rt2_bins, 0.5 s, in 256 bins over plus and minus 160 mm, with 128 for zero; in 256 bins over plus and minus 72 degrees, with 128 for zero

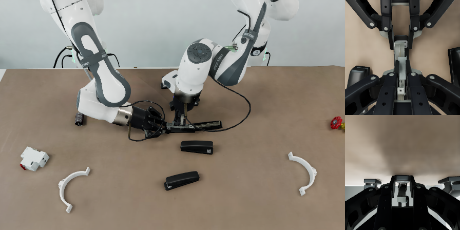R 478 -25 15, 1 85 -53, -100 2 0, 29. L 476 12 54, 0 -16 -99, -100 2 0, 12. Camera 1038 -34 891, -58 3 -81, 3 100 2

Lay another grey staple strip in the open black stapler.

0 128 128 128 128 128 128 255 128 128 128 128 128 128 255
